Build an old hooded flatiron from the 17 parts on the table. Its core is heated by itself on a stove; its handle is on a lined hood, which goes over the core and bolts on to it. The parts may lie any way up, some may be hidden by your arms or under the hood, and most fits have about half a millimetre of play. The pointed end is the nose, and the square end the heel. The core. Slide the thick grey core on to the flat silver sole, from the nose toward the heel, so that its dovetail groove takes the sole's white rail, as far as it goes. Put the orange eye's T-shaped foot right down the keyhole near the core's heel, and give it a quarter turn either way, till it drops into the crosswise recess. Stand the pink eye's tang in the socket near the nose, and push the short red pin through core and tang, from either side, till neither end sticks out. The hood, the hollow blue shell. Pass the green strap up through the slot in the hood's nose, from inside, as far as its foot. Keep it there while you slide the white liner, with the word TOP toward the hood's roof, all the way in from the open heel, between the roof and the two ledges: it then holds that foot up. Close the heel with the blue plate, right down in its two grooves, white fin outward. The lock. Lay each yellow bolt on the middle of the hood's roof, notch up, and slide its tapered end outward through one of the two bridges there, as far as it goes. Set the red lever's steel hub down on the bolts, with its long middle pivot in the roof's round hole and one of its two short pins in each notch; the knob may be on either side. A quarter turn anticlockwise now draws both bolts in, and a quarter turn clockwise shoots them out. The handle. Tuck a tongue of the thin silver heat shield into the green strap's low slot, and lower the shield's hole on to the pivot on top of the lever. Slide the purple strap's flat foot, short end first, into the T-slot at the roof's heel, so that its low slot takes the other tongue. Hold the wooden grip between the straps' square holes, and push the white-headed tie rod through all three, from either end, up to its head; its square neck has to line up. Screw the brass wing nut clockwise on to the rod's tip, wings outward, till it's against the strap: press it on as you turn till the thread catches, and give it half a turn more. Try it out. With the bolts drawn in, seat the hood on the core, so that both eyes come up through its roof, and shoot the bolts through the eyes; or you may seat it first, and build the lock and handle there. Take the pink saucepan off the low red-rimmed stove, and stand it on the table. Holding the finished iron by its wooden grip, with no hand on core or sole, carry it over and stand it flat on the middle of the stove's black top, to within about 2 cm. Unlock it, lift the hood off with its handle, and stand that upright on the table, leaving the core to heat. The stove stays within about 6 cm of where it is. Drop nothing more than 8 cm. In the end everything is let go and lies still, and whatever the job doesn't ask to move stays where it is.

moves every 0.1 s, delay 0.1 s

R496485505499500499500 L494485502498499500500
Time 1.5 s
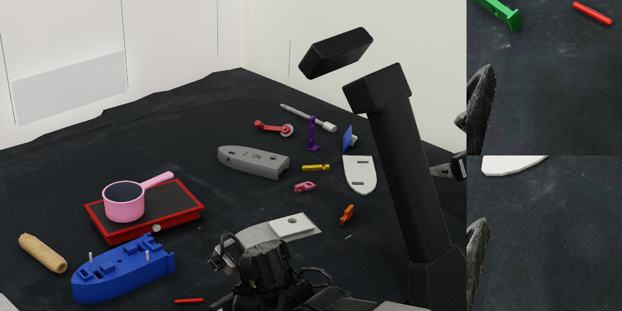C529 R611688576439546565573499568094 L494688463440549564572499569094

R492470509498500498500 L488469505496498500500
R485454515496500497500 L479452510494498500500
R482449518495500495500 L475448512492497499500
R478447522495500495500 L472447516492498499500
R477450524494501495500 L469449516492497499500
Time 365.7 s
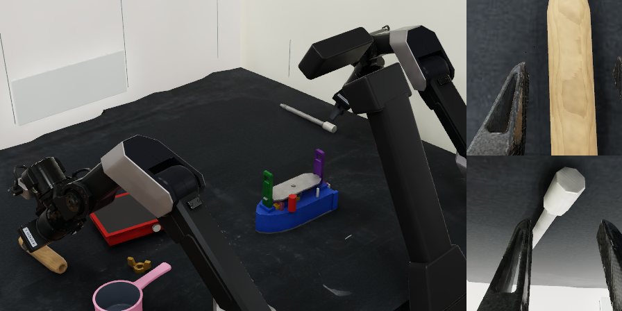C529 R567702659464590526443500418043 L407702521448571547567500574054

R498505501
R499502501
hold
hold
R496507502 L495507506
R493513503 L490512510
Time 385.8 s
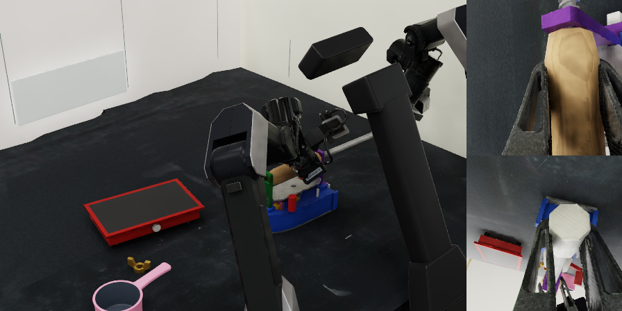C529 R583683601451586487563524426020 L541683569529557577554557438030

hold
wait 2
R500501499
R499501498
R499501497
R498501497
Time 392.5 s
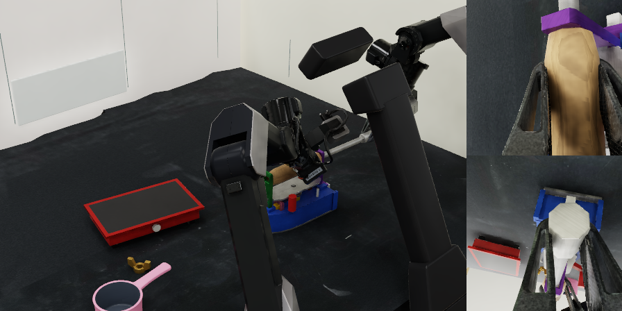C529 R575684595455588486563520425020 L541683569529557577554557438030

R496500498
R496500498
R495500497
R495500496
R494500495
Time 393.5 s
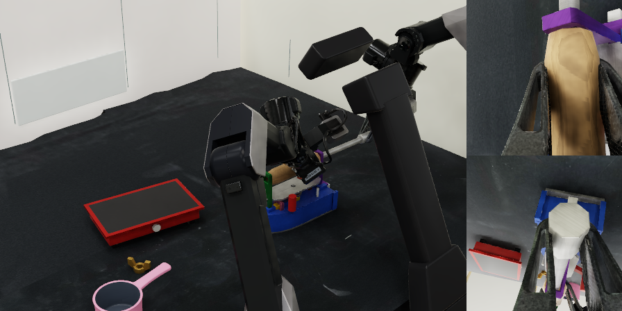C529 R574684595456589489562521424020 L540683569529557577554557438030

R499501498
R499501498
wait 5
R500499500500500500506
R501498501
R501499501
R501499501
hold
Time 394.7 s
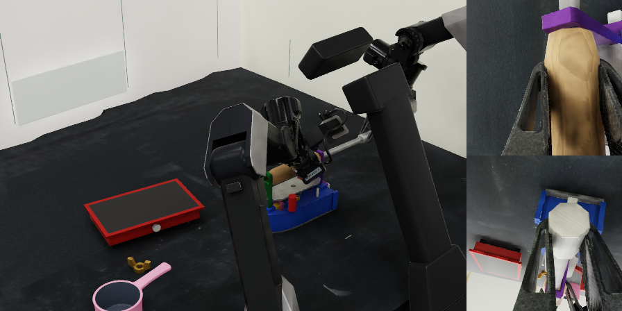C529 R574684595456589488562521424020 L540683569529557577554557438030

hold
hold
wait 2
R501499501
R501499502501500499500
R500499501501499498500
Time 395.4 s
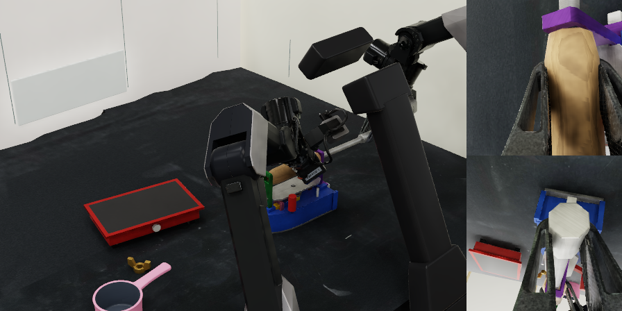C529 R574684595456589488562520424020 L540683569529557577554557438030

R499499501
R499499502
R500499502502499499500
hold
hold
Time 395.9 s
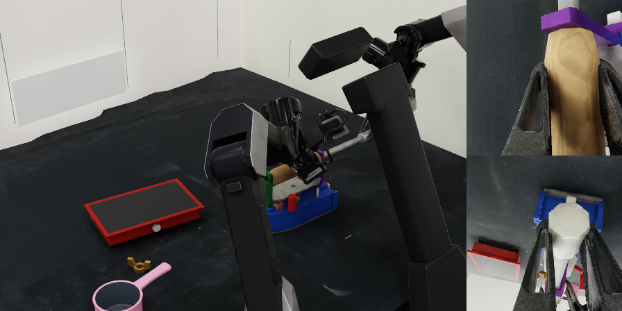C529 R574683595458590488563520425020 L541683569529557577554557438030

hold
hold
hold
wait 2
R500501499499500499500
R499501498
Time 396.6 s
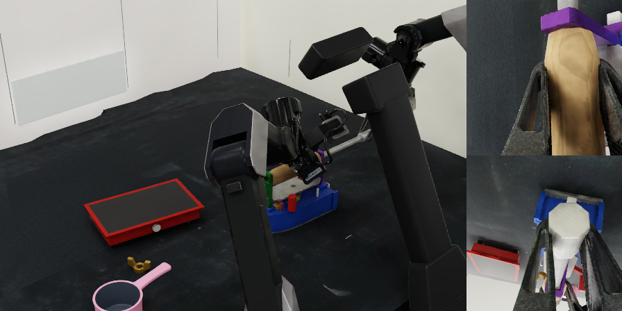C529 R574683595458590489563520425020 L541683569529557577554557438030

R498500498
R497500497498500499500
R497500497
R496501497
R496501496498500499500
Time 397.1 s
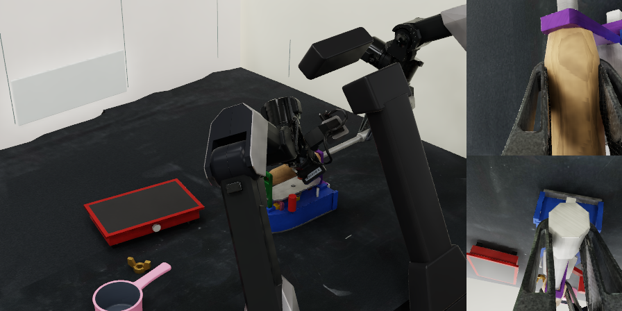C529 R573683595460591488564518425020 L540683569529557577554557438030

R496501496
R496501497498500499500
R497500497
R497500497498500500500
R497500497
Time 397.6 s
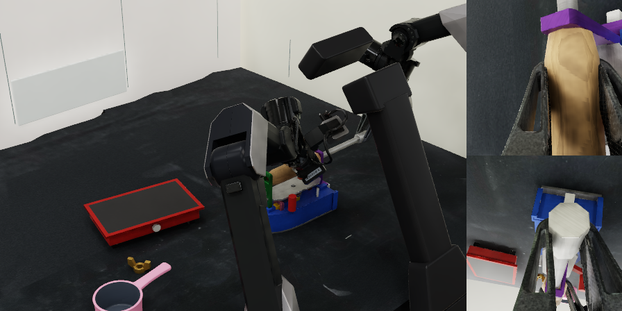C529 R572683594461591487564517425020 L540683569529557577554557438030

R497501497498500499500
R497500497
R496500497498500499500
R497500497
R496500497
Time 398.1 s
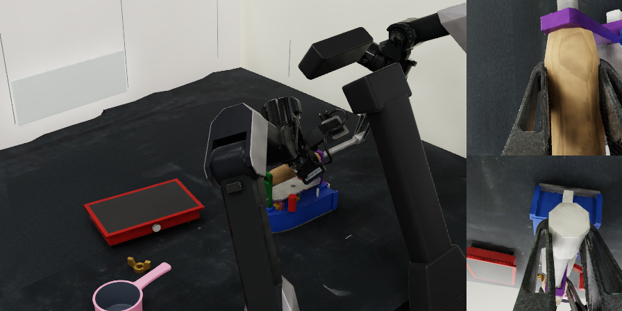C529 R571683593463592485564514424020 L540683569529557577554557438030

R496500497498500500500
R496500497498500499500
R497500497
R495500496498500500500
R494500495498500499500
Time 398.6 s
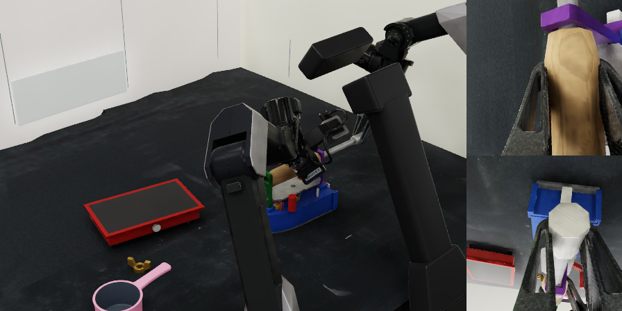C529 R570683591464592484564512424020 L540683569529557577554557438030

R495500496
R495500496
R495500495498500500500
R496500496
R495500496
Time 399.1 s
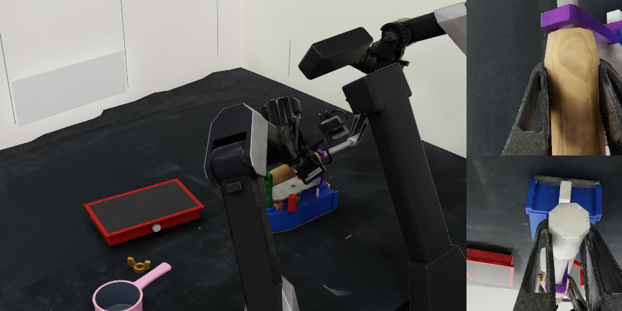C529 R567683590465592482564510424020 L540683569529557577554557438030

R494500495498500500500
R495500496
R495500496
R494500495498500499500
R496500496
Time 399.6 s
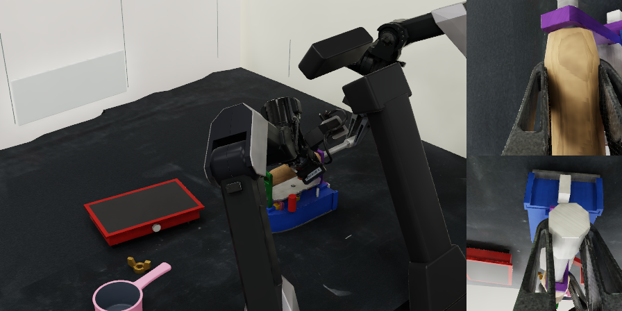C529 R565683588466592481564508424020 L540683569529557577554557438030

R495500496
R494500495
R496500496
R496500496498500499500
R494500495
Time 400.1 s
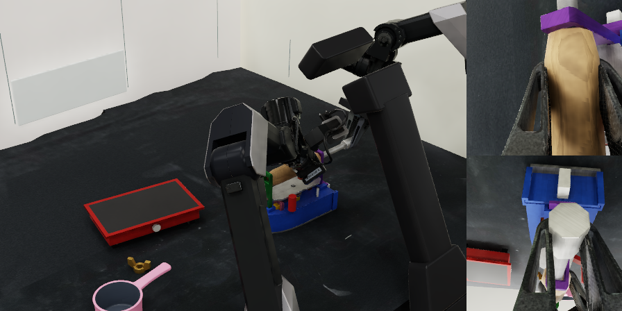C529 R564683587467592480564507424020 L540683569529557577554557438030

R495500496
R495501495
R494500495498500500500
R495500496
R495500496
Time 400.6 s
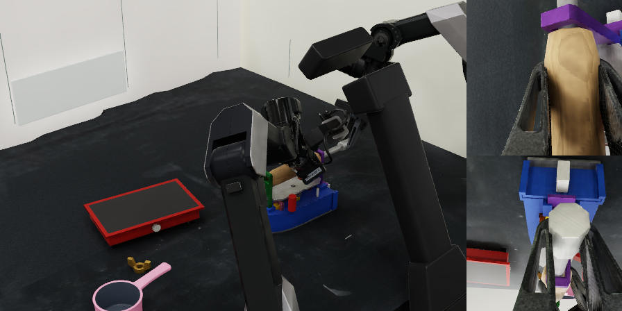C529 R562683585468592478564505424020 L540683569529557577554557438030

R495500495498500499500
R495500496
R495500496
R494500494
R495500496
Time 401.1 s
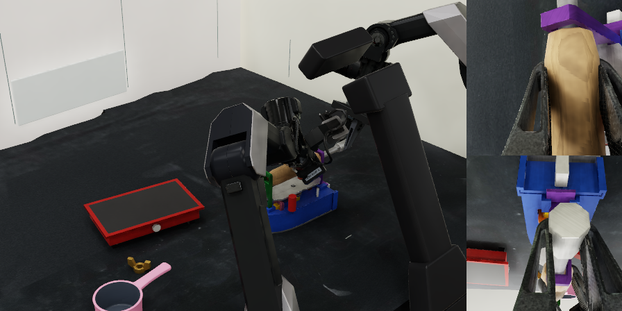C529 R560683583469592477564503423020 L540683569529557577554557438030

R495500496498499500500
R494500495
R495500495
R497500497
R499500498
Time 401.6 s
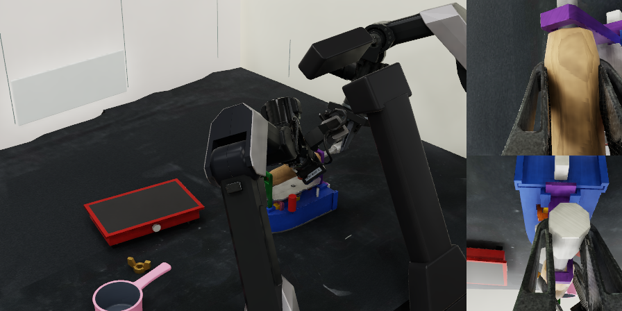C529 R558683582469592476565502424020 L540683569529557577554557438030

R499500498
hold
hold
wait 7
R498500499499500498500
R496500497
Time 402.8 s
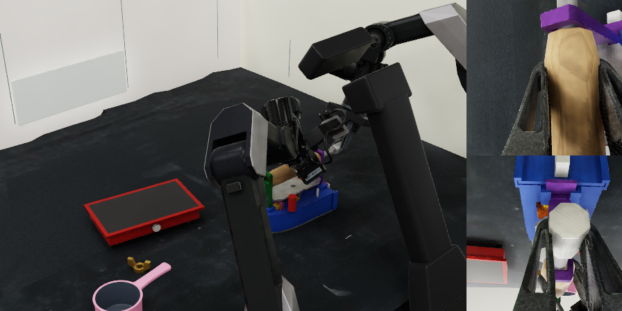C529 R558683582469592476564501424020 L540683569529557577554557438030

R495500496499500498500
R495500496
R496500497496500496500
R497500498493500494500
R495501498495500496500
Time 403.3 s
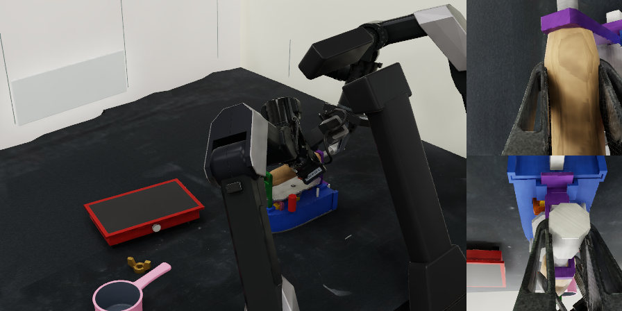C529 R556683580474592470564493423020 L540683569529557577554556438030

R495501498
R496500498503499503500
R495500497506499507500
R494499496508499509500
R495498496508500509500
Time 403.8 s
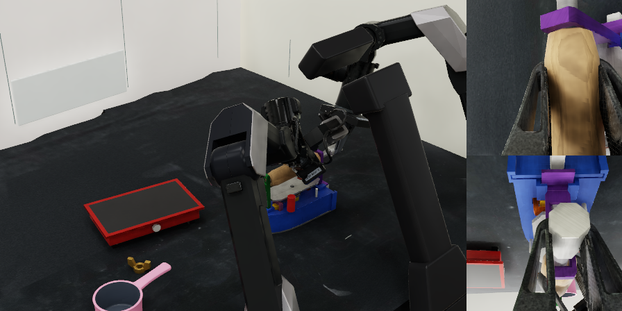C529 R554684579471592476565500424020 L540683569529557577554557438030

R495498496504500506500
R494498496501500503500
R495499496496500498500
R495500496493500495500
R494500496494499497500
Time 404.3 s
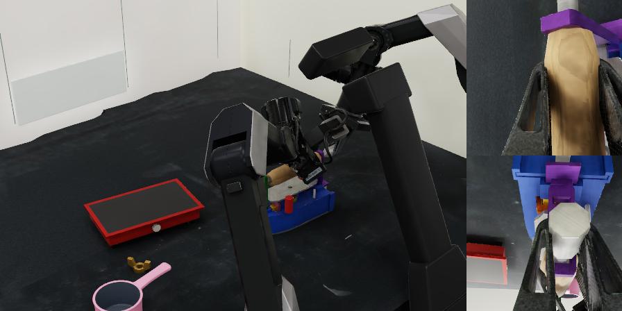C529 R554683578471593476564500423020 L541683569530557577554557438030

R492500496
R493500497
R494500496
R494500496
R494499496
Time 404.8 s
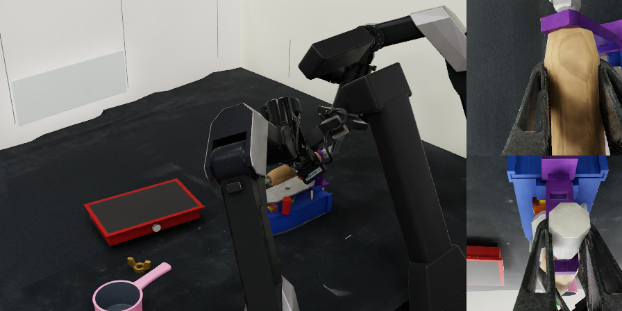C529 R552684577472592474564498423020 L541683569529557577554557438030

R494499496
R494499496
R494499496
R494499496
R493499496
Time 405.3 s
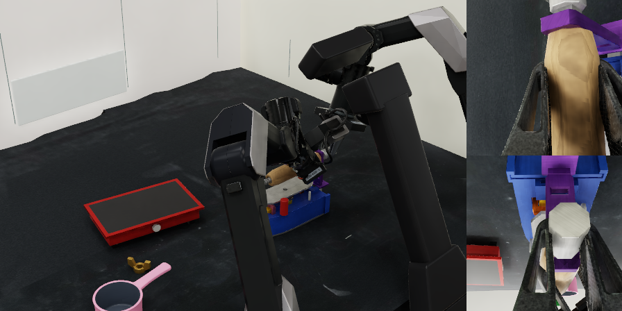C529 R551684576472592474564498423020 L541683569529557577554557438030

R493499496
R495499497
R496499498
R497499498
R497499499
R497499499
R497499499
R497499499
R497499499
R498499499 L500501500500500500490
R498499499
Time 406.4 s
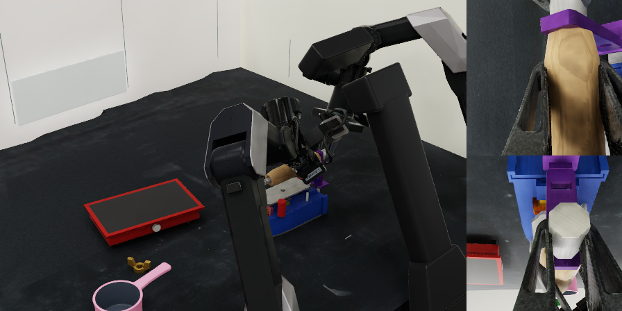C529 R550684575472592474564498424020 L540683569529557577554557438030

R498499499
R498499499
R498499499
R498499499
R498499499
R498499499
R498499499
R498499499
R498499499
R498499499
R499499500 L502499500
R501499501501500501500 L503499501
R502499502 L503500502
R502499502 L503501502
R502498501499500501500 L503499501499500501490
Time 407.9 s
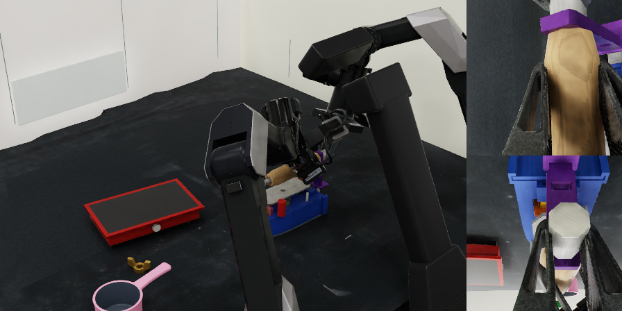C529 R550684575472592474564498423020 L540683569529557577554557438030

R501498501498500502500 L503499501
R501498501 L503499500499501502490
R501498500499500502500 L503499500
R501498500 L503499500499500501490
R501498500498500502500 L502499500498500501490
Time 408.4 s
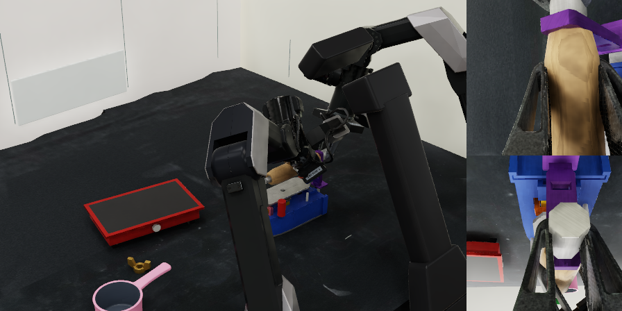C529 R550684575470591473565499424020 L541683569527559576553557437030

R500499500498500502500
R499499500498499502500 L501500500498500502490
hold
hold
hold
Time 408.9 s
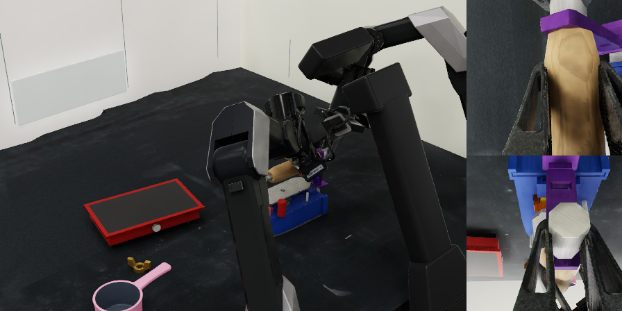C529 R550684575469590471565498424020 L541682569526560575552557436030

hold
L500500499
R499500499 L499499498
R497500498 L498500498
R496500497 L497500498
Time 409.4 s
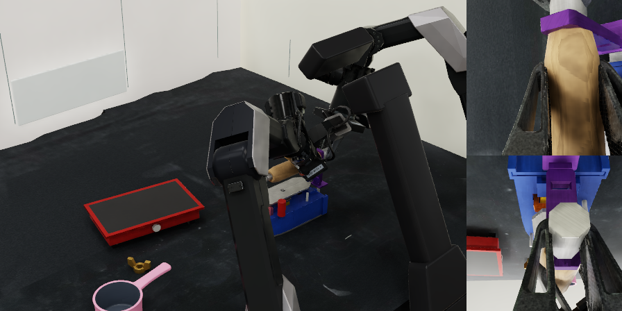C529 R550684575468590471565498424020 L541682569526560575552557436030

R496500497 L496500497
R496500497 L496500497
R496500496 L496500497
R496500497 L497500497
R496500497 L497500498
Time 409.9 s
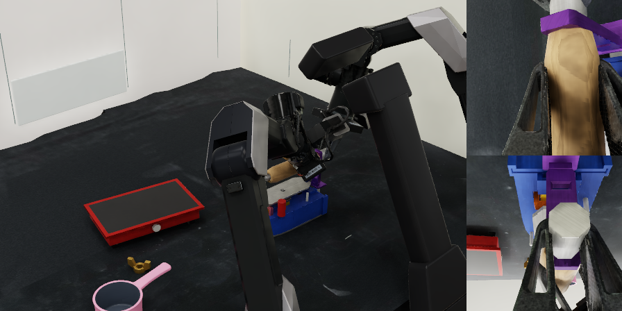C529 R549684575468590471565498424020 L540682569526561575552556436030

R496500496 L497499497
R496500496 L496499497
R496499496 L496499497
R496499497 L497499498
R497499498 L498499498
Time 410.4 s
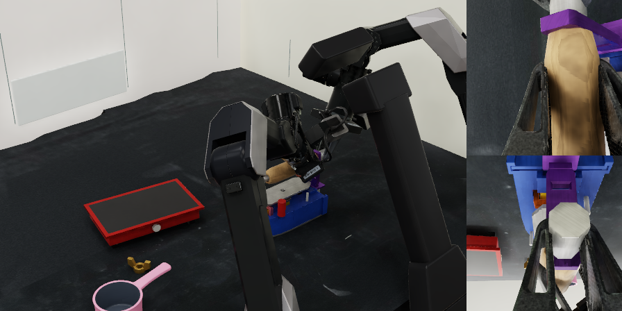C529 R548684574469590471565498424020 L539682568526561575552556436030

R498499498 L498499499
R498499498 L498499499
R498500498 L498499499
R498500498 L498499499
R499500499
hold
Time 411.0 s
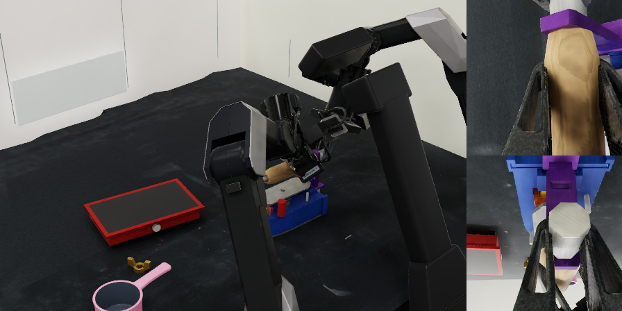C529 R548684574468590471565498424020 L538682568526561575552556436030

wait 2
R500500499
L500500499
R501500499
R501500499
R501501499
L501501500
R500501499 L500500499
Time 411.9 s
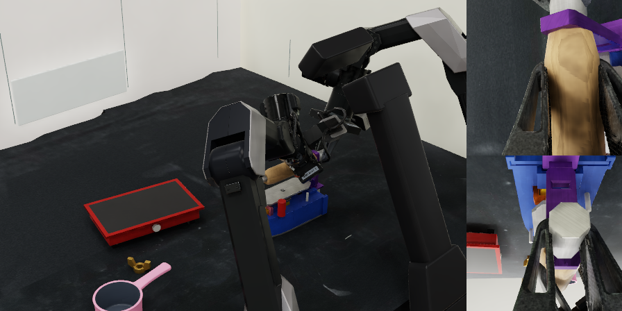C529 R548684574468590470565498424020 L538682567526561575552557436030

hold
R499501499 L499500499
R499501499
R498501499
R498501499 L498500499
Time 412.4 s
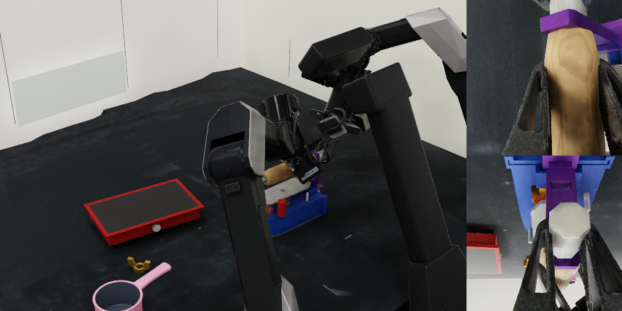C529 R547684573468590470565498424020 L538682567526561575552557436030

R497500498 L498500499
R497500498 L497500498
R497500498 L497500498
R497500498 L497499498
R497500499 L498500499
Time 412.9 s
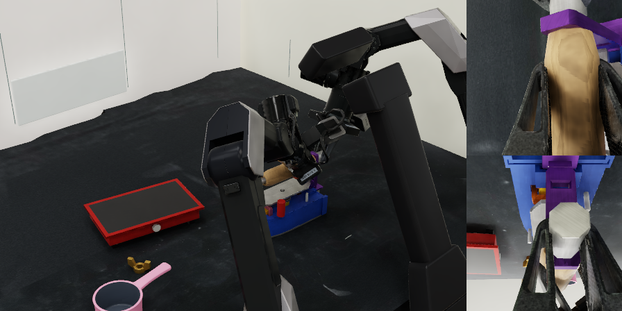C529 R547684572468590470565498424020 L537683566527561575552556436030

R498500499
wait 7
R499501499 L499500500500499500490
R499501500
R499501501
L499501501
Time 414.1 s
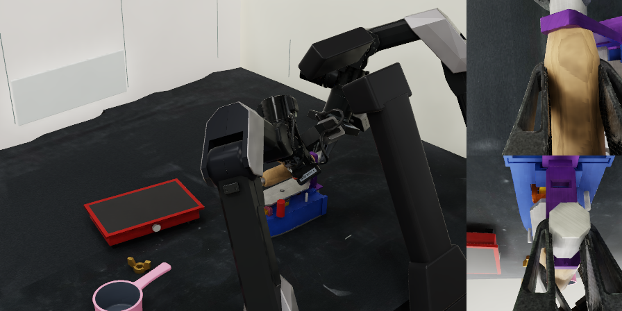C529 R547684572468590471565498424020 L537683566526561575552556436030

hold
R499500500 L499500500
R498500499 L499499500
R498500499
R497500498 L499499499
R498500498 L498500499
R498501498 L498499499
R498500499 L498499499
R498500499
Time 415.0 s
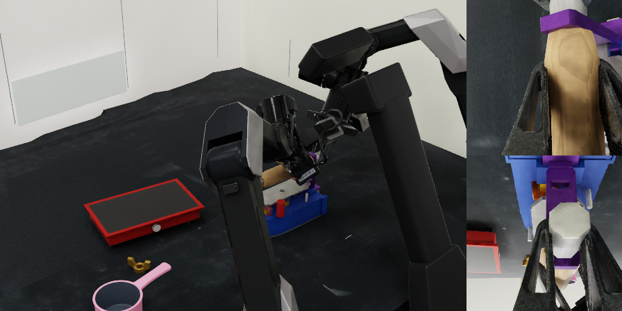C529 R546684572468590471565499424020 L536683566526561575553556436030

hold
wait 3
L500500500
R500500499 L499500499
R499500499501501500500
R499500499 L500499499501501500490
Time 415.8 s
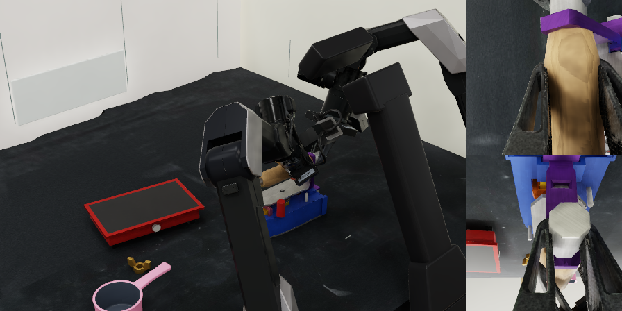C529 R545684571468590471565499424020 L536683565525561575553556437030

R499500499 L500499499
R499500499 L499500499
R498500499 L499500499
R498501498 L500499499
R498501499 L500499499
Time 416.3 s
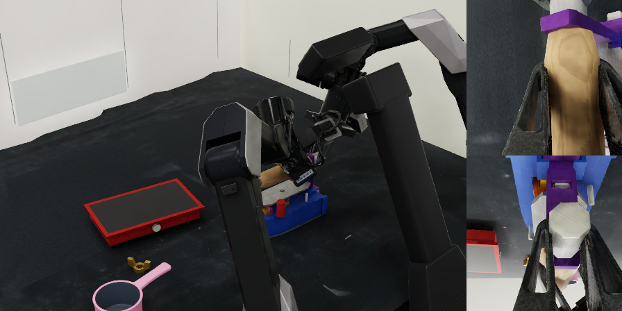C529 R545684571468590471565499424020 L535683565526560575552557437030

R498500499 L499499499
R498500498 L499500498
R498501498
R498500499 L500500499
R498500499 L500499499
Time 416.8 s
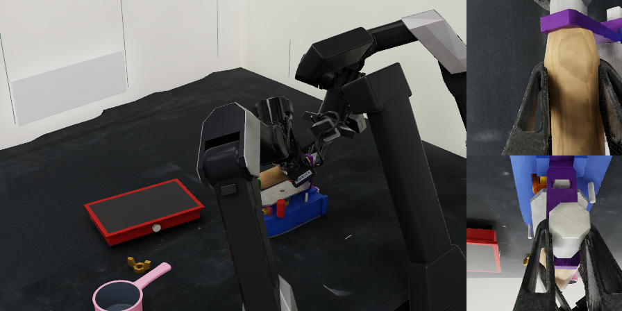C529 R544684570468590471565499424020 L534683564525560575552557437030

hold
hold
hold
hold
R500501500500500501490 L500500500500500500514
R502501501 L500500500500500500514
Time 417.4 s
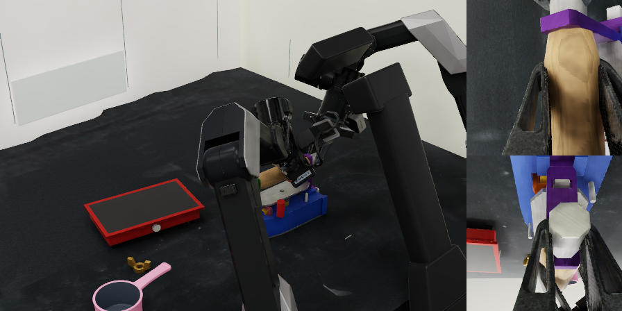C529 R544684570468590471565499424020 L534683564526560576552557437032

R502500502 L500500499500500500509
R503500503
R503501503
R503501503
R503500503
R502500503
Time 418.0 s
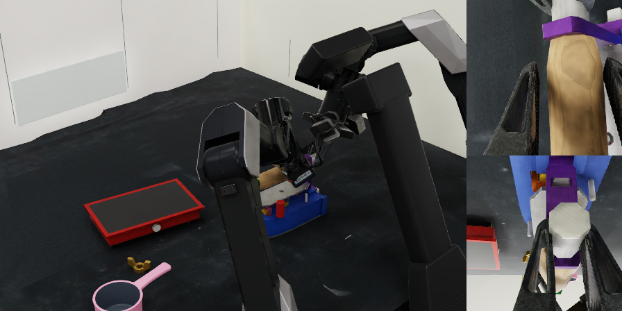C529 R543684570467590471565499424020 L534683564526560576552557437042

R502500503
R502500503
R502500502
R501500502
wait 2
L496491488
L492482476
L480476473497496500525
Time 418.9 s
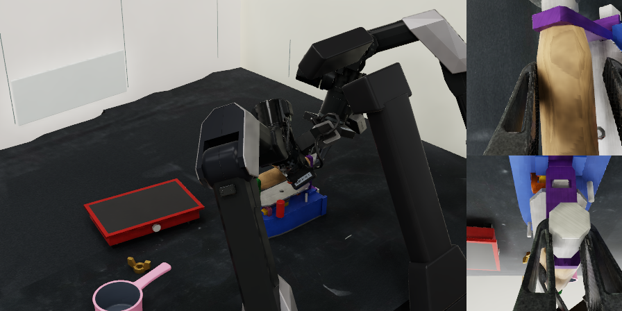C529 R544684570467590471565499424020 L534682560527561574551556435042

L471477476494492499525
L473482484495493499514
L470486487494491499500
L466491484491489499500
L469492486493491500500
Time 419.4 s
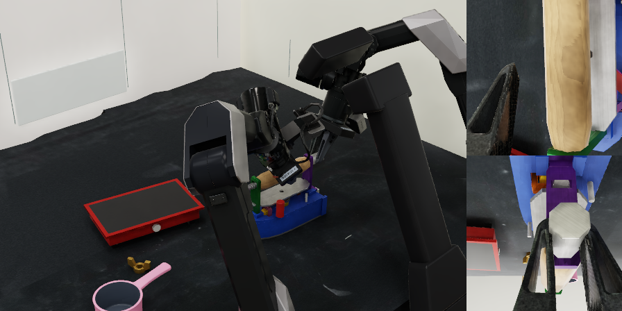C529 R544684570467590471565500424020 L524677550520571568559547434067

L469493486493491499500
L467498484491490499500
L470499487492492499500
L471500486492492499500
L468502484491490499500
